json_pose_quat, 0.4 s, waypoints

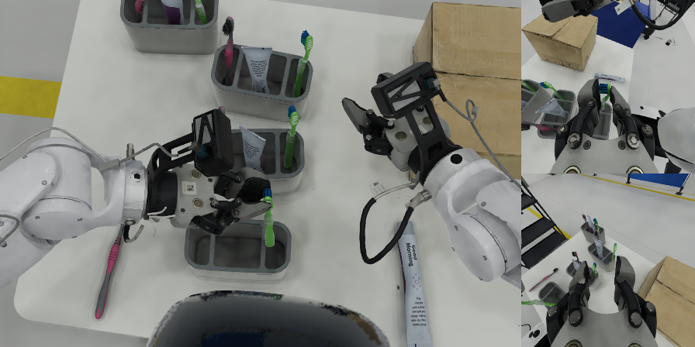R 519 -95 327, 72 60 -35, 62 -79 -7, 42. L 382 19 299, 12 -94 -32, -94 -20 26, 15. Camera 143 -5 1283, 27 3 -96, 11 -99 0
{"right": {"position": [0.519, -0.095, 0.327], "rotation": [0.213, -0.783, -0.249, -0.528], "gripper": 0.042}, "left": {"position": [0.382, 0.019, 0.299], "rotation": [0.441, 0.677, -0.451, 0.379], "gripper": 0.015}}

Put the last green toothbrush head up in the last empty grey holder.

{"right": {"position": [0.520, -0.095, 0.327], "rotation": [0.214, -0.784, -0.248, -0.527], "gripper": 0.041}, "left": {"position": [0.383, 0.004, 0.297], "rotation": [0.419, 0.662, -0.490, 0.382], "gripper": 0.000}}
